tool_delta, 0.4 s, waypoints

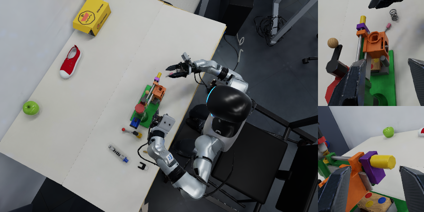R 53 991 413, -95 -13 -27, -30 39 87, 44. L 14 879 182, 15 49 86, 86 36 -35, 39. Camera 1159, 0 97 24, 100 0 0

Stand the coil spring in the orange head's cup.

R524500491498486444501 L500500500500500500501
